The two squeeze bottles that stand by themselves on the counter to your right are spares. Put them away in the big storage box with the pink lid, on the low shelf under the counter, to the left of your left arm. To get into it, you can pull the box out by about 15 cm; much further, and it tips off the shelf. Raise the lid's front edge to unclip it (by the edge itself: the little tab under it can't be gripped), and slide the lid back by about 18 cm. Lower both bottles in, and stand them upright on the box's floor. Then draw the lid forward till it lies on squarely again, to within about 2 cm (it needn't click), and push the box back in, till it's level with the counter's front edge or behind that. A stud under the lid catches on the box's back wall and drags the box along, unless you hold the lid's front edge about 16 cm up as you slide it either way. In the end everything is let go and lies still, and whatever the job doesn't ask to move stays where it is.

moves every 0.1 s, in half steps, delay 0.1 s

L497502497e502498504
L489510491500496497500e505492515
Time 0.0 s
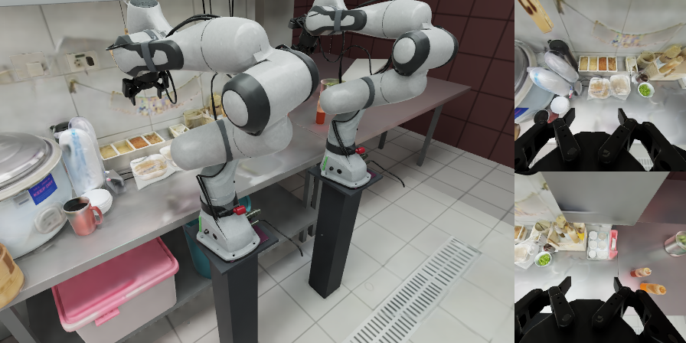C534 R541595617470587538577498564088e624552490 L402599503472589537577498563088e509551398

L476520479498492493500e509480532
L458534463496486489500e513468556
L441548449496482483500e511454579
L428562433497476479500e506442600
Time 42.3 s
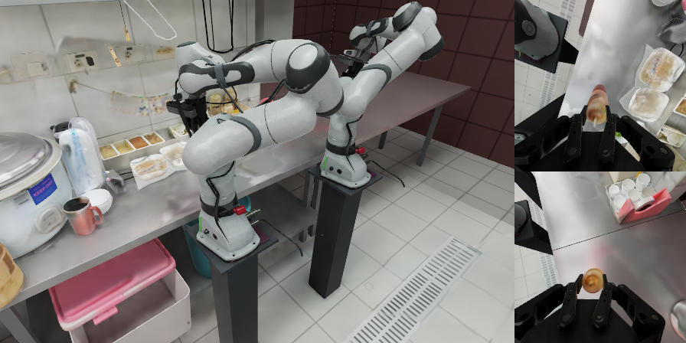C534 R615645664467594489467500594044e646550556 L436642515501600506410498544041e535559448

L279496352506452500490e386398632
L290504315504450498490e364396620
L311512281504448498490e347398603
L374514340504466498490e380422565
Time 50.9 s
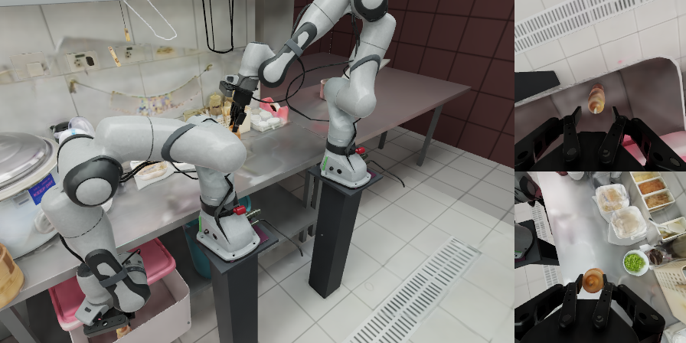C534 R469645544469594488466501594044e591525552 L378764396495600506406498465066e403595397

R420496436 L525380511502500494500
R428520446 L525378514502500494500
R437540454 L527378515504500493500
R446554464 L527384515504500493500
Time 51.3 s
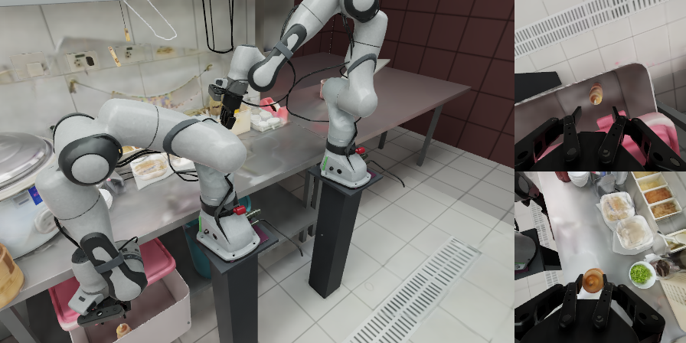C534 R460647534468594488467501595044e580524547 L378751395494600505406496465066e405582399

R462542480 L525410517505500491500
R471528494 L524420518507500492500
R479512503 L524428518505500494500
R485504505 L522434517505500494500
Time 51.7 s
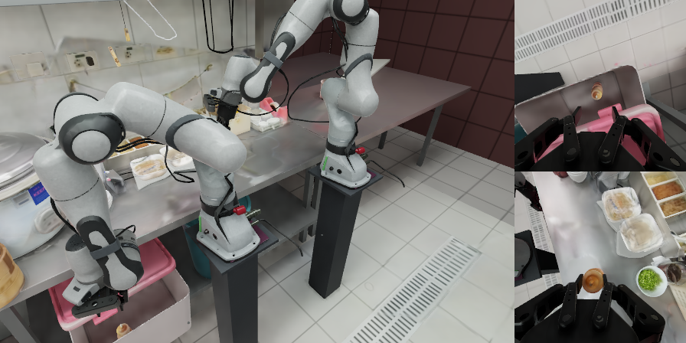C534 R457654531469595490468500595044e571525541 L378741395495600504406497465066e408572401

R488498505 L524438515505500494500
R490498505 L522444514505498494500
R492496503 L519448514505498494500
R492496503 L519452514505498494500
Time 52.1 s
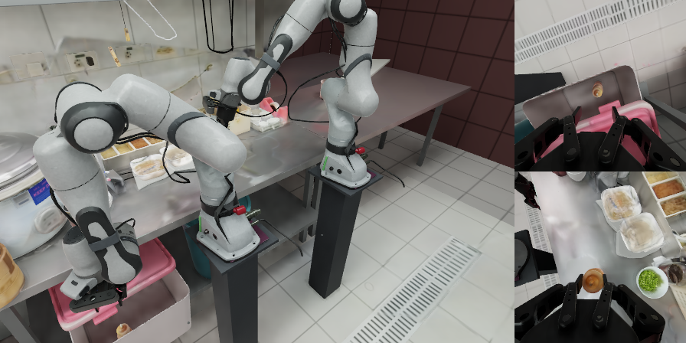C534 R456656531469595489469500595044e569526540 L379735396495600504406497465066e410566403

R492496503 L519456514505500494500
R492498503 L519460514505500494500
R492502503 L521466513505500494500
R495506503 L519472511507498495500
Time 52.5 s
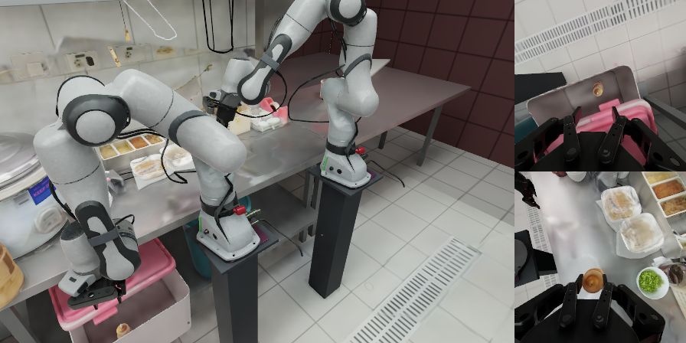C534 R456656531469594489468501595044e569526540 L379732396496600504406498466066e411564403

R495506503 L519476511507498495500
R495506503 L519478511505498497500
R497506503 L519480511504500495500
R497506503 L516480512504500495500
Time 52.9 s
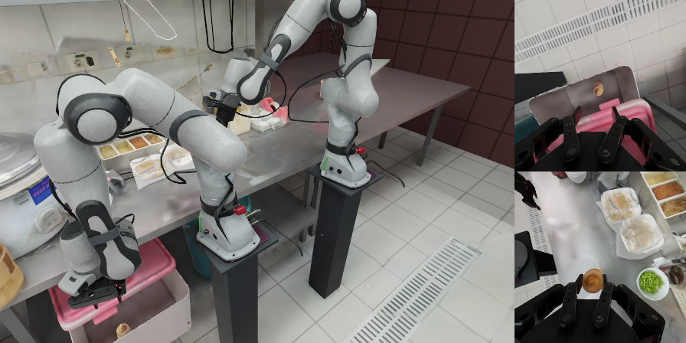C534 R456656531468594489468501595044e568526539 L380732396496600505406498465066e412562403

R499506504 L512480510
R499506504 L508484507
R499506504 L506490502
R499506504 L503496500
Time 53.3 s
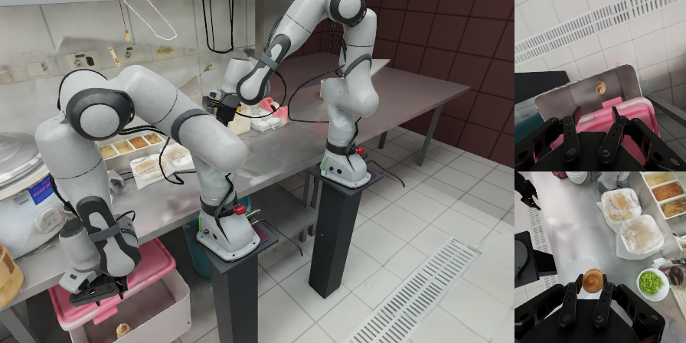C534 R455656531468594489468500595044e568526539 L381729397498600507406500465066e414560403

R500506506
R500506506 L497506500
R502506507 L497506500
R502506507 L497506500
R502506507 L498506499
R502506507 L498506499
R502506507 L498506499
R502506507 L498506499
R502506507 L498506499
R502506507501500498532 L503476503
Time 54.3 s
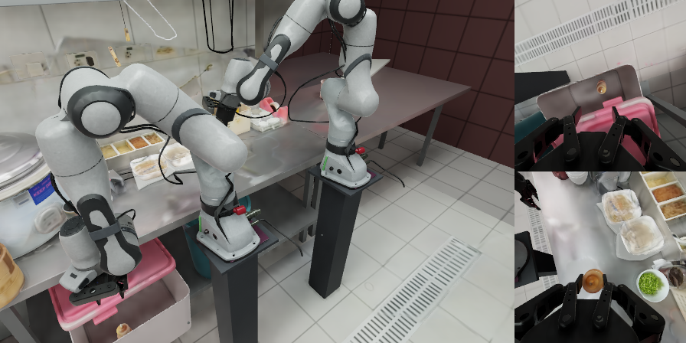C534 R455656531467594489468500595044e568526539 L382729397498600507406500465066e415559404

R502506507501500498532 L507446504
R502506507501500498532 L513418506
R500498500500500500523 L516418506
R498488493499500502514 L523402507
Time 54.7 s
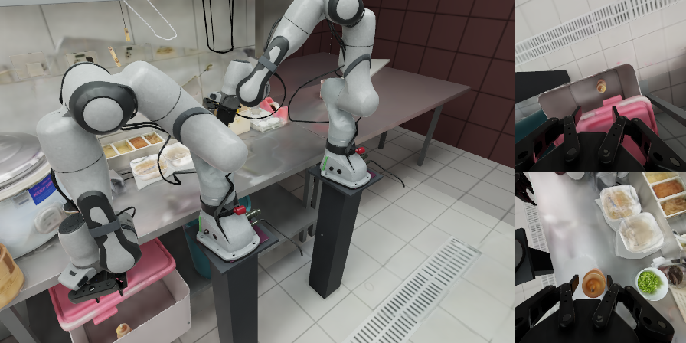C534 R456659533469594490468499595073e567526538 L381724398497600507406500465066e418555405

R496482489 L528394511
R498484490 L531384513
R501486490 L528404511
R505490491 L530400508
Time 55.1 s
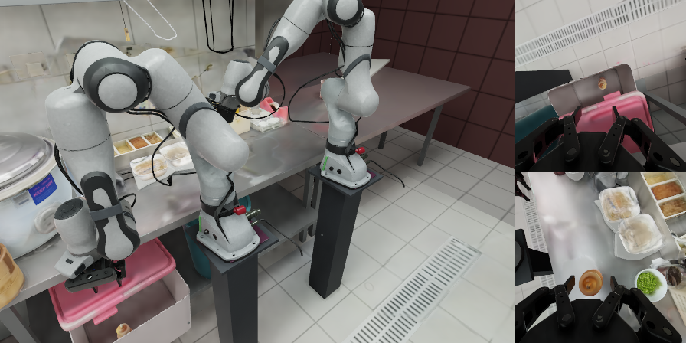C534 R455657533468594490468499595077e567526538 L383712399497600507406500465066e426545409

R507494492 L532398509
R508498494 L533390510
R510502498 L530408505
R526462504 L535388509
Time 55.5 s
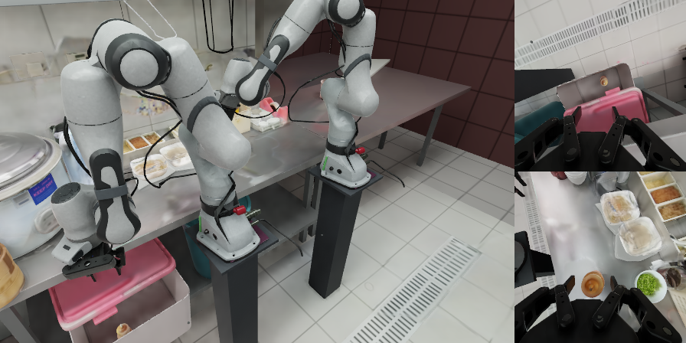C534 R454656532467594490467499595077e569526540 L385700401497600509407500464066e437535417

R541420511 L538370517
R559396530 L534358537496506499500
R574384546 L532352552493512499500
R582416561494502500500 L527370563490516499500
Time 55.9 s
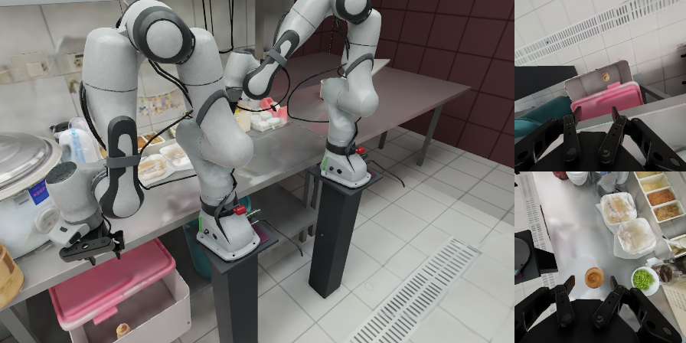C534 R459645534468594491467498594077e579525546 L386684407498599512406502466066e450527433

R584450565 L522392566487518500500
R580480561 L517414565489518501500
R577496561 L513426567492516501506
R571502564 L508432568493516502506
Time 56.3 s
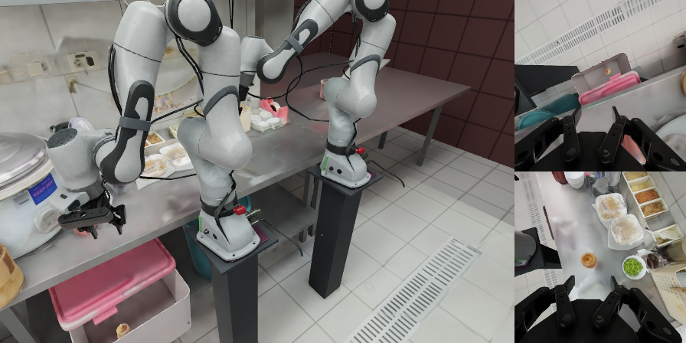C534 R469639543467594490469499595077e595525553 L387671417499599510403502474067e462524452

R567502566 L505436565493516502500
R567500569 L503436566493516502500
R567500569 L504434569493516502500
R566498568 L505436568495514503500
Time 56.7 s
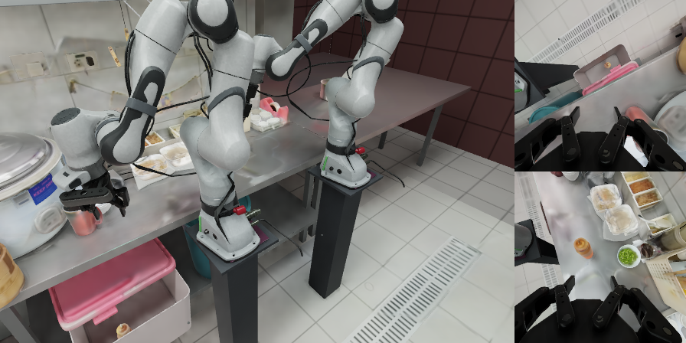C534 R479639554468594491470499595077e606528556 L387662429500600510401502485073e474526463

R566498568499494502500 L505438571495514503505
R566498568499494502500 L505440573495512503505
R564498566499494502500 L505442573495512503500e586536550
R566498568 L508446576495512503500e585538545
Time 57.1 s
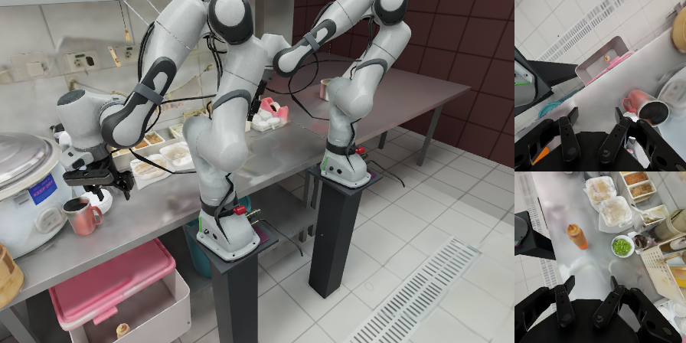C534 R488639564468594491469499595077e617531556 L387655441501600510400501494078e485530470

R566498568 L511446579495514503500
R563498565 L513450577495514503500
R564498566 L516454580495516503500
R564498566 L520458584495516503500
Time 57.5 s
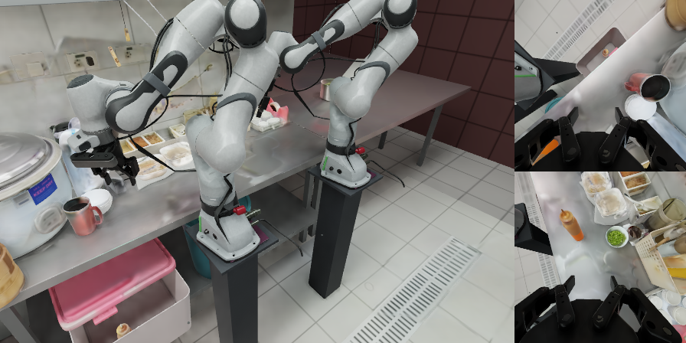C534 R496639573468594491469499595077e625534555 L389650452502600509400501504078e494533473

R562498566 L523462581495514503500
R563498568 L527468582495514503500
R563500568 L531472580495516503500
R562500566 L533476578495516503500
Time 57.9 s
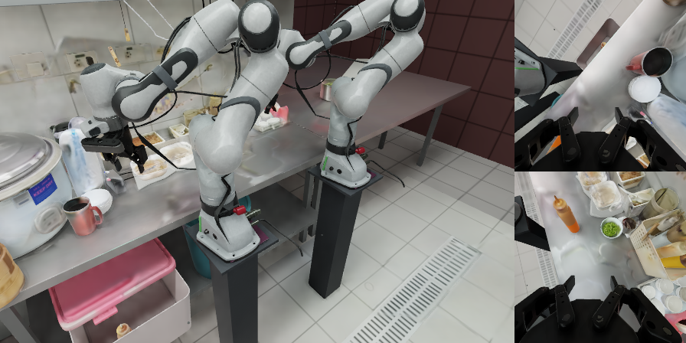C534 R506639584468594490469499595077e633539552 L394646467503600509401501516078e504538473

R543500545 L537476577496516505500
R525498527 L541478578497516503500
R511498512 L541478575497516503500
R505502507 L545478573496516505500e563540486
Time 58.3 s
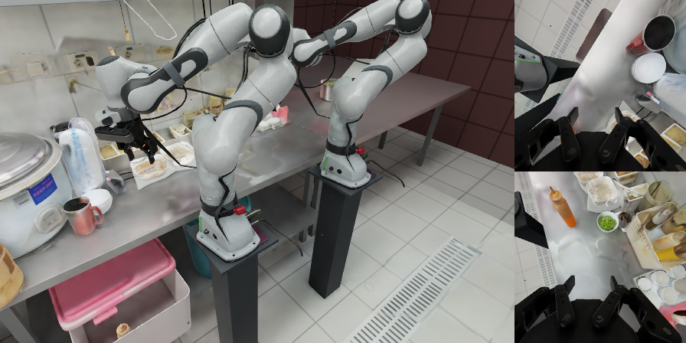C534 R511639589468594490469499595077e637541550 L400644480504600509404501528078e512542470

R505502507 L547480575496516505500e563540483
R505502507 L545480570496516505500
R503502508 L549478569496516505500
R502502507 L552478569496518505500
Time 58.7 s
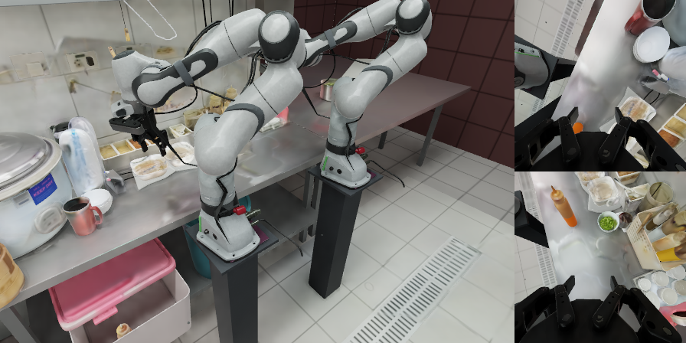C534 R512639589468594490468499595077e637541550 L408643491505600508408501540078e520545467

R500500506 L553480567496516505500
R499498504 L556480567496516505500
R499498504 L560482565496516505500
R497498503 L558482561496516505500
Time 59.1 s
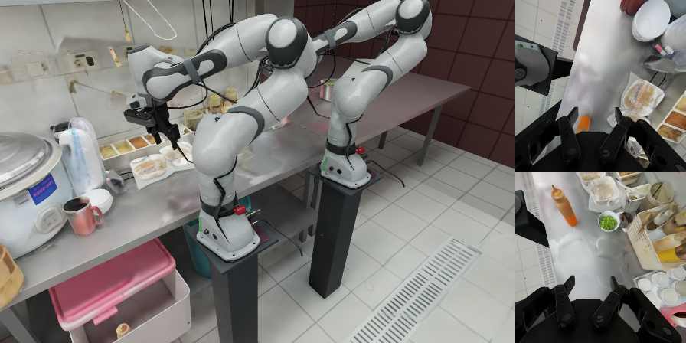C534 R512639590468594489467499594077e637541550 L417642502506600507414501551078e525549461

L561484561496514505500
L564484561498510506500
L562486559499508504500e537536469
L565486556498502506500e539540467
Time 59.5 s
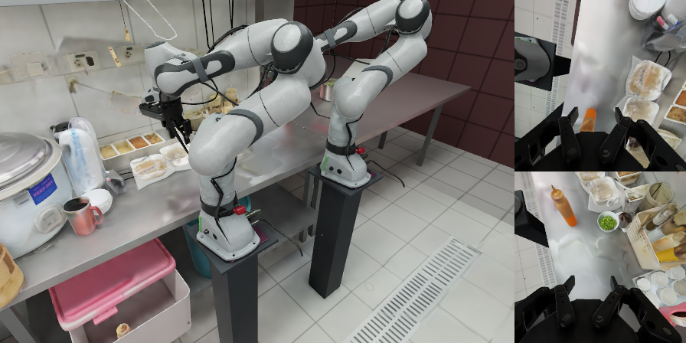C534 R512639590468594489467499594077e637541550 L428641511507600507419501559078e530552455

L566486555498498506500
L565486553498496506500
L568486553498494506500
L569488552498492506500
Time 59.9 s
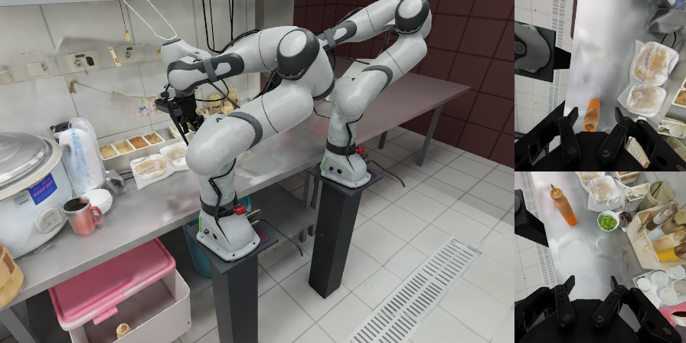C534 R512639590468594489467500594077e637541550 L439641520507600507421501561078e533556450

Re506506508 L564488548498492506500
Re508508507 L545490534498492506500
L535490527498492506500
L530490523498492506500
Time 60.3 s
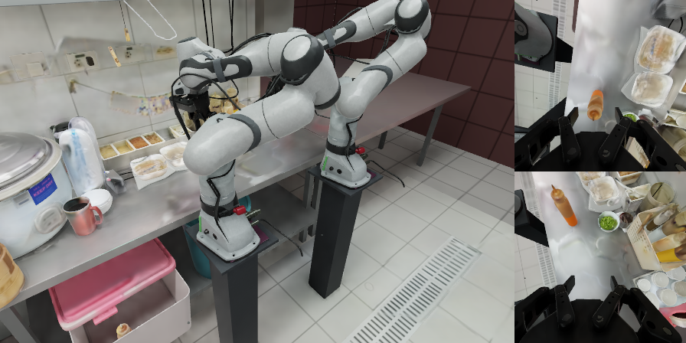C534 R511639590468594489467500594077e636541551 L448640526506600506421501561078e536558446

L527490524499492504500
L526490522499492504500
L521490518499492504500
L515490516498492506500
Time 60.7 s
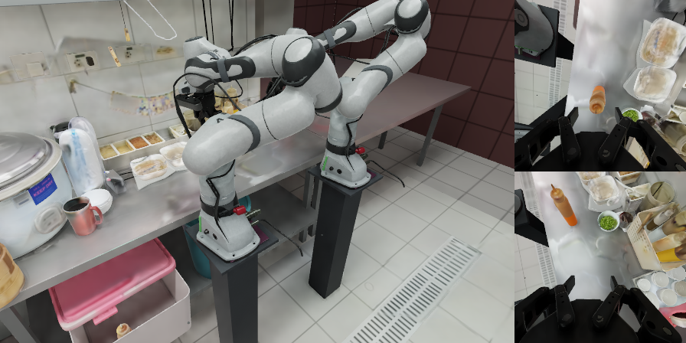C534 R512639590468594489467500594077e637541551 L453640529507600506421502561078e537559445

L514490515498492506500
L512490513498492506500
L512490513499492504500
L511490512499492504500
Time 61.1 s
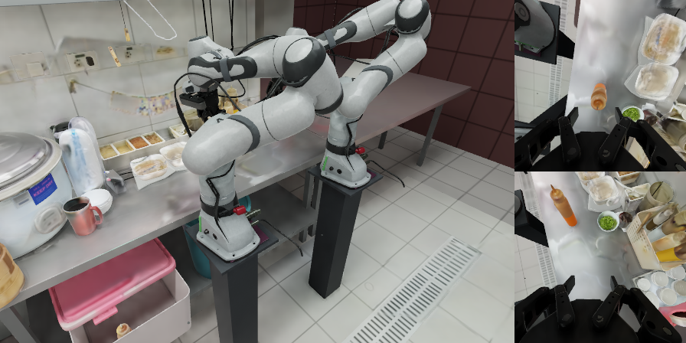C534 R512639590468594489467500594077e637542552 L455640531507600506421502561078e537560444

Re509508505 L506490508499494504500
Re506506505 L500490506499494507500
L499490504499492507500e511518499
L497490503500492506500
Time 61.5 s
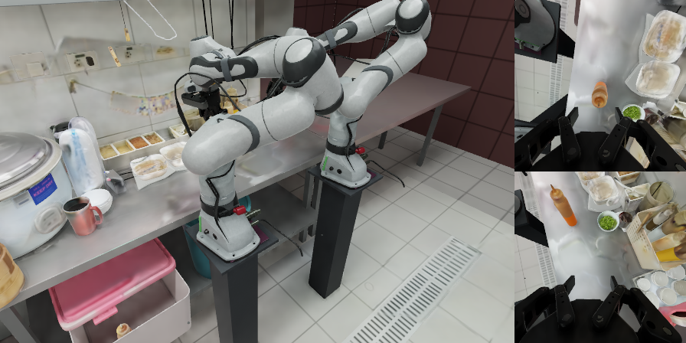C534 R512639590468594489467500594077e638542552 L456640532507600506421502561078e537560444

L497492503499492504500
L496492502498492506500
L496492502499494504500
L494494500
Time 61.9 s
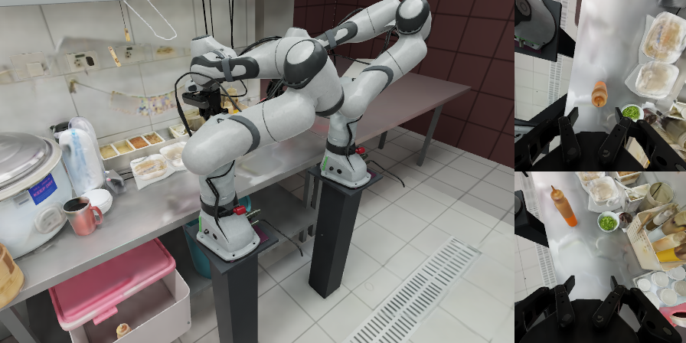C534 R512639590468594489467500594077e638542552 L457640532505600506419501559078e538561444

L496496499
L495498496
L497500497
L497500497
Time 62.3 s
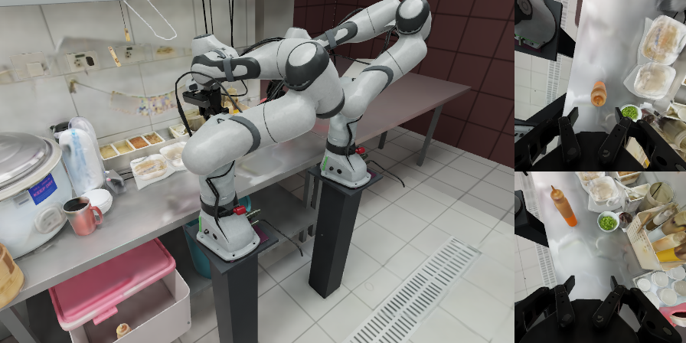C534 R512639590468594489467500594077e638542552 L457639532504600506419500558078e538562444

L497500497
L497500497
L497500497
hold
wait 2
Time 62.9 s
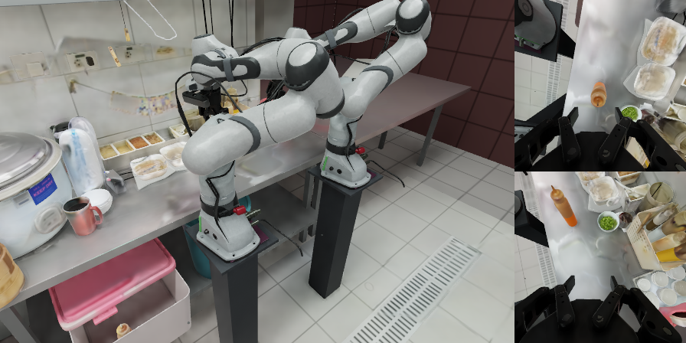C534 R512639590468594489467500594077e638542552 L456639532504600506419500558078e538562444

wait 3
L500530503
L500560503
L497586503
L493602508
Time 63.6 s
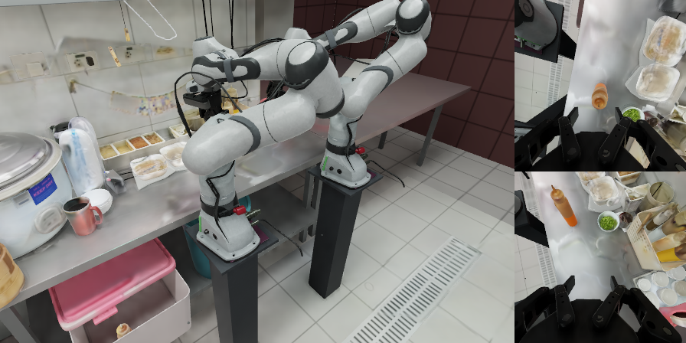C534 R512639590468594489467500594077e638542552 L457644532505600503419502559078e538562446

L489592506507500501500
L490576505507500501500
L490550505507500501500
L489534506509500502500
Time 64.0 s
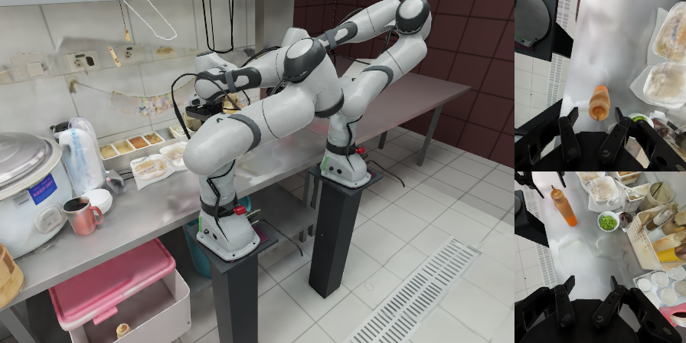C534 R512639590468594489467500594077e638542552 L457655532505600502419503558078e538562449

L489522506509500502460
L488516505509500502460
L489512504509500502460
L489510504509500502460
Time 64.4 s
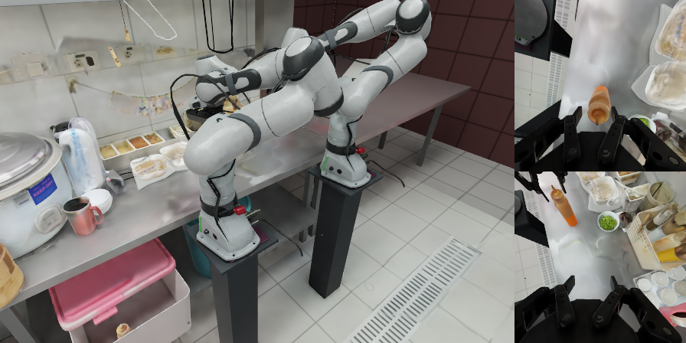C534 R512639590468594489467500594077e638542552 L457657532505600502419503558054e538562450

L489510504509500502460
L489510504509500502460
L489510504509500502460
L492510501506500502460
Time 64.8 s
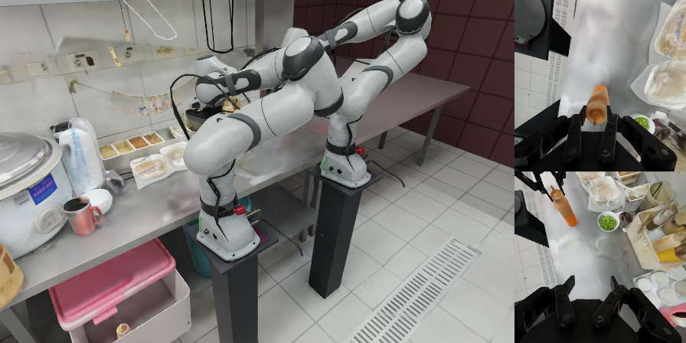C534 R512639590468594489467500594077e638542552 L457657533506600504419502558044e538561450

L493508499
L493508499
L493508499
L493508499
L495480485
L496450470
L502428449
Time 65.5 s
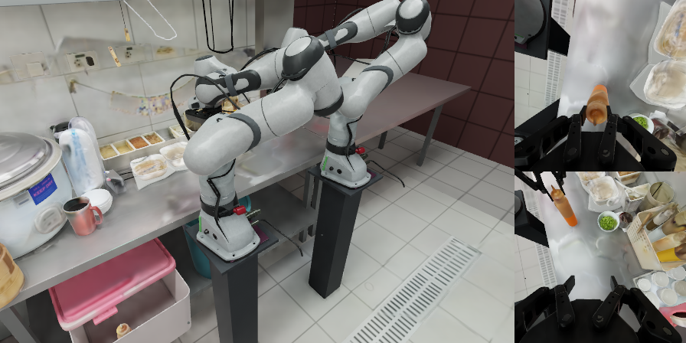C534 R512639590468594489467500594077e638542552 L456656532506600505419502558044e538561447

L509412431
L513430442
L511456459
L507476474
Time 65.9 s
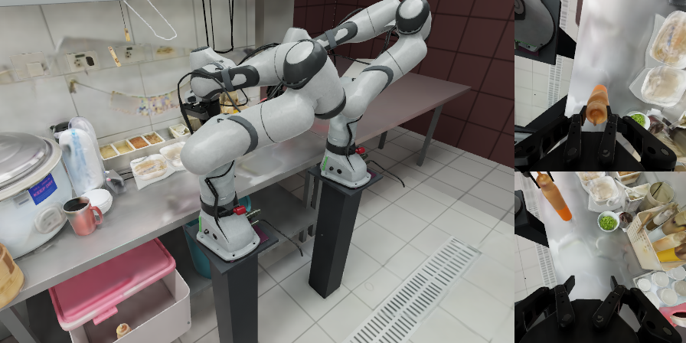C534 R512639590468594489467500594077e638542552 L457647526506600507420501560044e538562440

L504484480498498506490
L503484484
L505484485
L505486488
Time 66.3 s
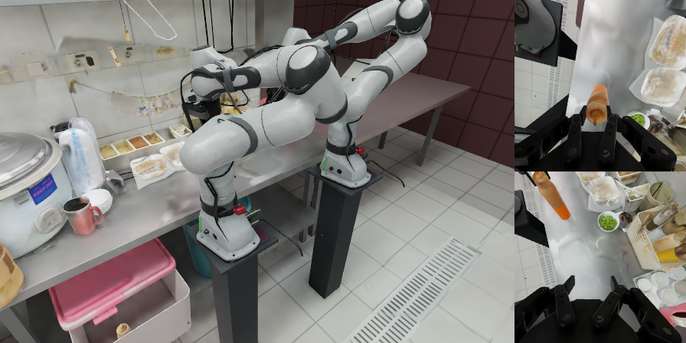C534 R512639590468594489467500594077e638542552 L457647525505600506420500559044e539564438

L504490493
L502494494
hold
hold
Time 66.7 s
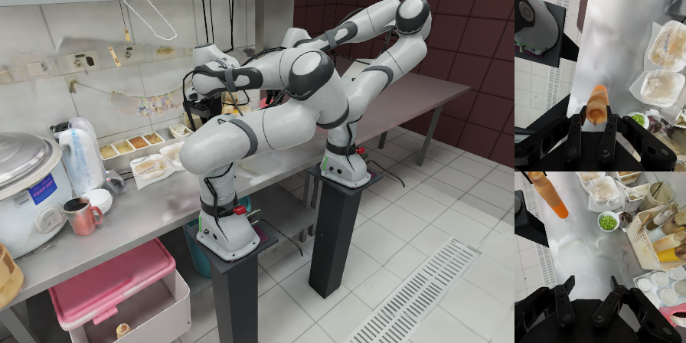C534 R512639590468594489467500594077e638542552 L457645523503600506419499559044e540566436

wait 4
L492500501500498497490e495488512
L464498496500492497490e491480529
L425494486501484498490e483466557
L377490471501476498490e472450587
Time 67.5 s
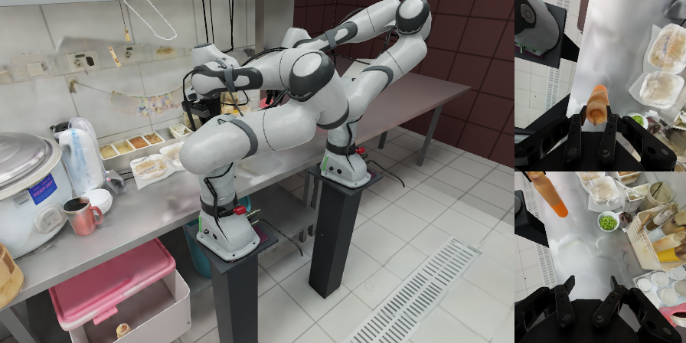C534 R512639590468594489467500594077e638542552 L454644522503600506417499556044e540565439

L333488451504468498490e455432617
L299490424504462498490e432416637
L279494388504456498490e407402647
L275500350504452498490e382394646
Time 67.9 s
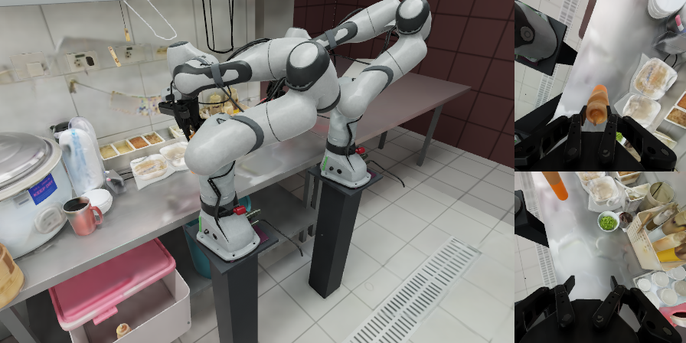C534 R512639590468594489467500594077e638542552 L428642510500600506407498538044e534559454

L287506313504450498490e358392634
L354508363505466497490e384416588
L374514340504464498490e373420570
L388518311503460500490e364424554
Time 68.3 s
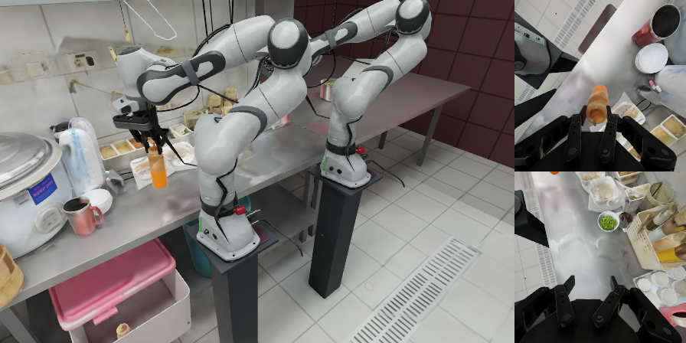C534 R512639590468594489467500594077e638542552 L402642484500600508401499514044e519548472

L396520262500454500490e349424546
L421528231501452498490e334424533
L451526306501468498490e372440514
L475530317503470500490e378446495
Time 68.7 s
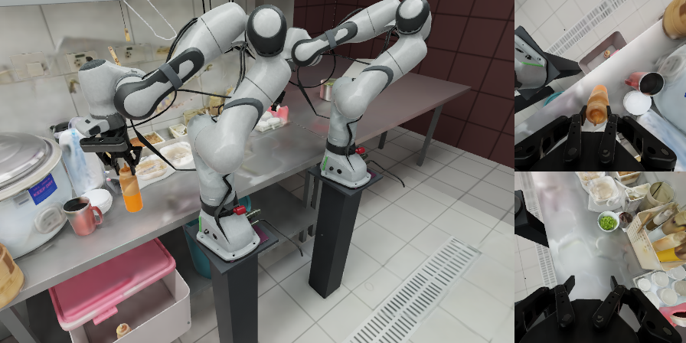C534 R512639590468594489467500594077e638542552 L391644446498600507401499488044e501539478

L497532326502470501490e392452481
L514530316500468500490e396458476
L528532324500472500490e403462472
L529530356500478500490e418468469
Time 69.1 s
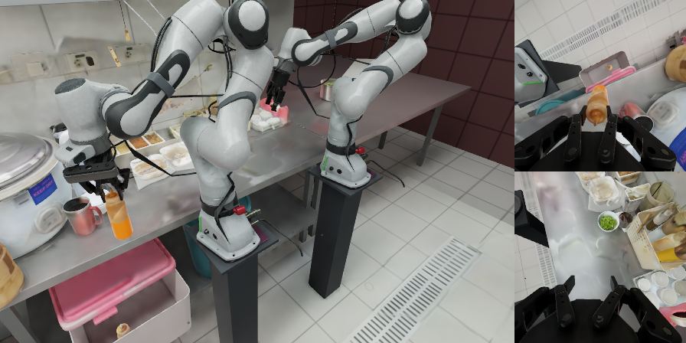C534 R512639590468594489467500594077e638542552 L394648420499600507404501470044e487533477

L519522405499486502490e443478472
L503514450e467486480
L493506478
L488502490
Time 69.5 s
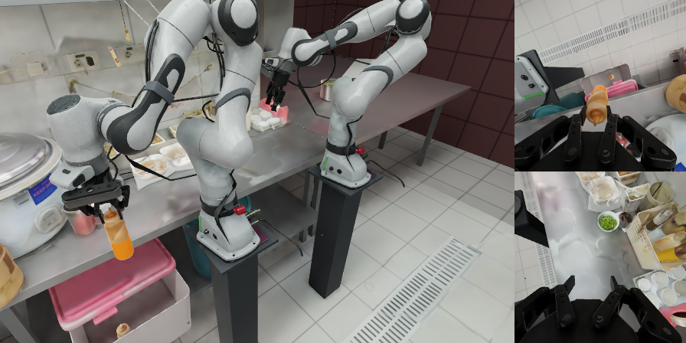C534 R512639590468594489467500594077e638542552 L398651409499600508407502463044e480530475

L487500491497504503490
L487500491497504503490
L487500491497504503490
L488500492
